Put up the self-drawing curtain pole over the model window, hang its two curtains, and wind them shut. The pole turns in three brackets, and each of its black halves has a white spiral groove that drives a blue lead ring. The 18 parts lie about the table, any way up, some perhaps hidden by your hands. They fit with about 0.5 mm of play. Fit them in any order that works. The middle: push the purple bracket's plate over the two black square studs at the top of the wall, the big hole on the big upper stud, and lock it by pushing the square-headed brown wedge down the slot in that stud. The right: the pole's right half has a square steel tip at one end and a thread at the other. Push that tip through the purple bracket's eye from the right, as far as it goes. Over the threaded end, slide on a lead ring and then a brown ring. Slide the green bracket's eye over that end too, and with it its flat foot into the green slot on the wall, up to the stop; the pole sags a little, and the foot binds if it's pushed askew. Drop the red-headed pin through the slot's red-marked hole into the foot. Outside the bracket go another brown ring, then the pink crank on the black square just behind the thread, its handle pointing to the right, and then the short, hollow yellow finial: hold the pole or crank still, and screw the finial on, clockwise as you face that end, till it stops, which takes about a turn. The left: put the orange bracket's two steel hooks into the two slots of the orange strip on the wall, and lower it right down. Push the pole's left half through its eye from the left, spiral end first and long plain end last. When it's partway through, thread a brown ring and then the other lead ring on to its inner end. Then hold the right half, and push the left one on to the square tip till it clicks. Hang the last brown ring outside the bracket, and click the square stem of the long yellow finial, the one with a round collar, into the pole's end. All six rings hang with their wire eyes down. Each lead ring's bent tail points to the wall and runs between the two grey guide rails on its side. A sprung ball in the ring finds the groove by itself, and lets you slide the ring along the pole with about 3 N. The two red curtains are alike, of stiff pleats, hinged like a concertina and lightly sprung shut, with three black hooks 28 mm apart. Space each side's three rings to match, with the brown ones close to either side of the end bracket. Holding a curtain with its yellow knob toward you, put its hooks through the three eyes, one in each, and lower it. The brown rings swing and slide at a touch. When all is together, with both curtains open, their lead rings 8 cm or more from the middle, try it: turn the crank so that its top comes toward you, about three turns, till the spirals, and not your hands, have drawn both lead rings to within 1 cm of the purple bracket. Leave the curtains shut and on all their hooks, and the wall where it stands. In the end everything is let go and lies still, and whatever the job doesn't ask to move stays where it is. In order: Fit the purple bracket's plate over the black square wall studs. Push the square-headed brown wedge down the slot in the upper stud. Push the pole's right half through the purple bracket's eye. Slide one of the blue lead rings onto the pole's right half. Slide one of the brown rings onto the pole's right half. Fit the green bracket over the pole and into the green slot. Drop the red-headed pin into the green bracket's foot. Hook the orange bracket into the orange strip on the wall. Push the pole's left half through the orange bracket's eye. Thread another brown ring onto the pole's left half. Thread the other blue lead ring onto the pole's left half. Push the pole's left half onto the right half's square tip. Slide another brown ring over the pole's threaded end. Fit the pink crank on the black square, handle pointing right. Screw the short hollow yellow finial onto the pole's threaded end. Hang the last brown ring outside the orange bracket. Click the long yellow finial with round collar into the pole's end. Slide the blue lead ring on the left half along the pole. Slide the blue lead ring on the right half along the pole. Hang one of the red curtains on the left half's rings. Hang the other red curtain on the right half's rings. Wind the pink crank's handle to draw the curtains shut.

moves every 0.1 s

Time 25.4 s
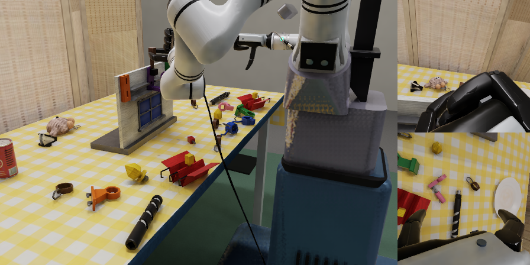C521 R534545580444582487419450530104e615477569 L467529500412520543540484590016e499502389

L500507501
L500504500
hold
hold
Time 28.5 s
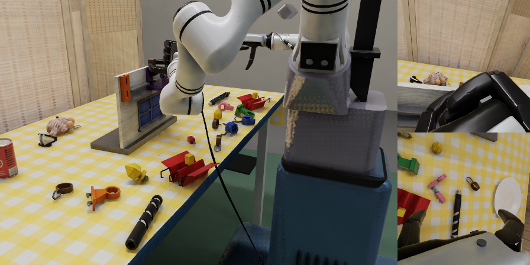C521 R534545580444582487419450530104e615477569 L466537500412520543540483590016e501506393

L500500500500500500507
L501500499500500500518
L503500499500500500516
L502497499501500500509
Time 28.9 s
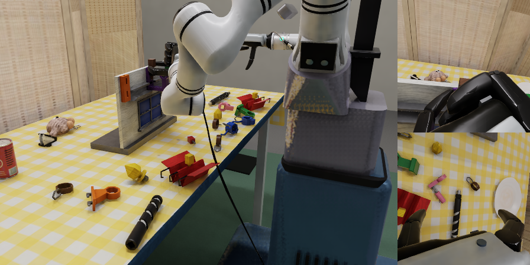C521 R534545580444582487419450530104e615477569 L467538500412521543540484590027e501507392

L500495499
L504494496
L509492494
L511492493
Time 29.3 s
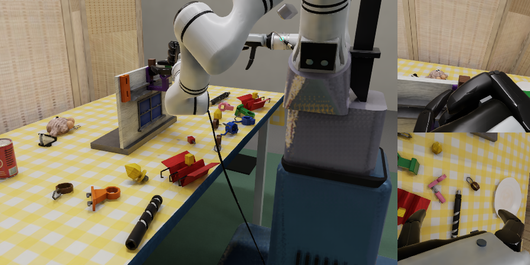C521 R534545580444582487419450530104e615477569 L470537499412520543541484590027e501507390

L510493494
L507494495
L505494495
L505494495
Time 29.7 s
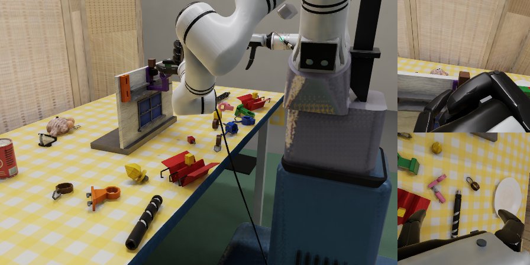C521 R534545580444582487419450530104e615477569 L474536497412521543541484590027e502507387

L505494496
L505494496
L504494496
L501495497
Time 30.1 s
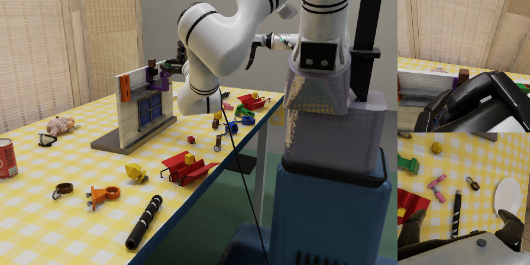C521 R534545580444582487419450530104e615477569 L476536496412521543541484590027e503507385

L499496498
L498495499
L498495499
L498495499
L498495499
L498495499
L498495499
L498496499
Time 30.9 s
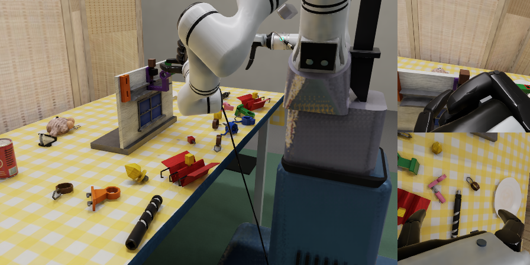C521 R534545580444582487419450530104e615477569 L476535496412520543541483590027e503507385

L499497500
hold
hold
hold
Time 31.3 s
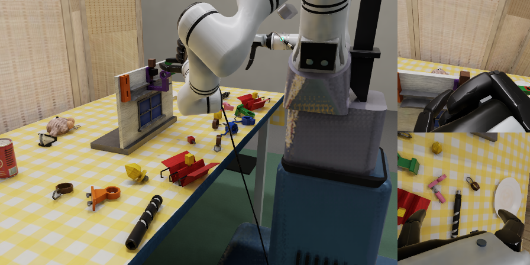C521 R534545580444582487419450530104e615477569 L476535495412520543540483590027e503506385

R497512508501502496479 L497495490503498496500
R493525516503504492479 L495491479505496491500
R491529517503505491493 L494489475506496489500
R492528517503505491473 L494490475506496489500
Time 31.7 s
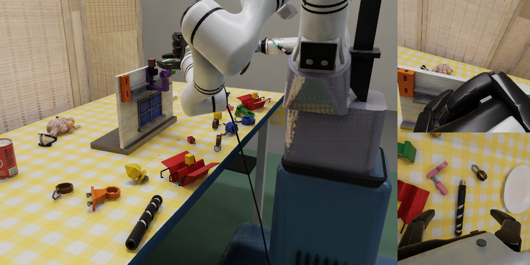C521 R532555587453588494416457532075e612479570 L474531488413528541534472590027e505505379

R492529518503505490472 L494490475506496490500
R492529517502505491492 L495490476506496490500
R491528517502505491485 L495490476506496489500
R492529518503506490483 L495490475506496489500
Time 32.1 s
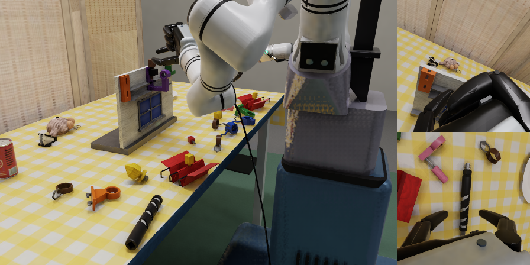C521 R529567595466594501413468537043e606483571 L472527478416538539523460589027e508502371

R492527517502506490494 L494490476506496490500
R492528516502505490500 L495490475506496490500
R492529518503505489500 L495489474506495489500
R493526515502505491500 L495490476506495490500
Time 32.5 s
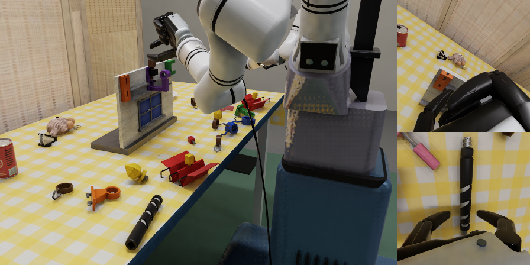C521 R526578602482598508412480543039e599487570 L470523468420547537511450586027e512498364

R495513506500503496500 L495489474507495489500
R498504500 L494487469508494487500
L496490478505496491500
L496490478505495491500
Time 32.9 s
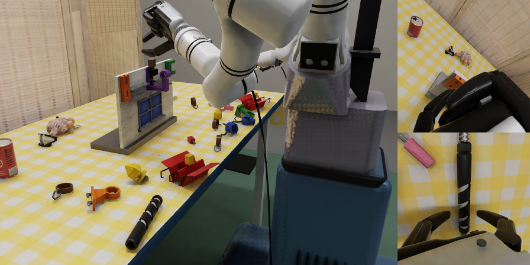C521 R525580603484598508412482544039e597489570 L468519458426556537496442581027e516493358

L496488472508494487500
L496491479505496492500
L496491479505495492500
L496489473508493487500
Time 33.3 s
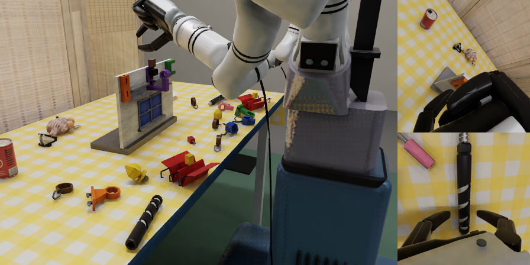C521 R525580603484598508412482544039e597489570 L466515448433564537481436574027e520487353

L497491480505495492500
L498492482504496493500
L498492481506495491500
L497492480505495492500
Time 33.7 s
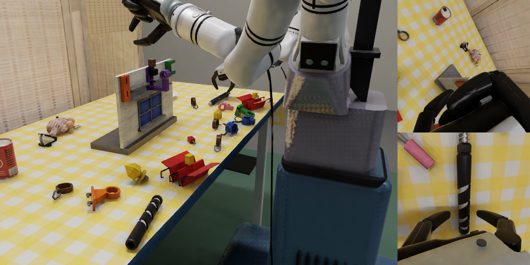C521 R525580603484598508412482544039e597489570 L465512440438569538467434567027e524481349

L499495488503497495500
L498496490502497496500
L499496490503497496500
L499495490503497496500
